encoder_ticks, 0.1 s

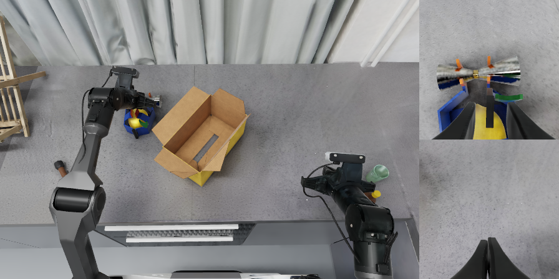R joints -8 54 -57 4 51 -4, 270 -311 192, 71 -5 -70, -8 -100 0, 0. L joints -6 120 -118 -7 56 8, 555 221 116, 58 -13 -80, -21 -98 0, 24. Camera 6 -14 864, 47 0 -88, 0 -100 0
1960,2659,1405,2092,2626,2007,0,1982,3418,707,1974,2681,2140,24

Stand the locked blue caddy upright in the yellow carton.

1953,2690,1405,2094,2634,2004,0,1982,3425,728,1976,2661,2145,24
